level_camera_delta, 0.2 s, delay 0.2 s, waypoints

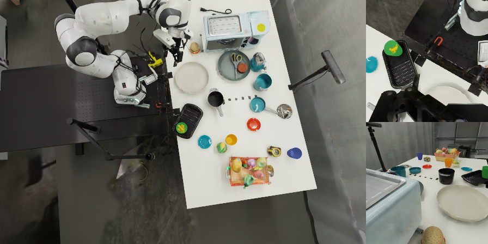R -76 1069 533, -24 84 -48, -63 25 74, 87. Camera 1449, 0 99 17, 100 0 0

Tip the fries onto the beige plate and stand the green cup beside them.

R525553440491488514500
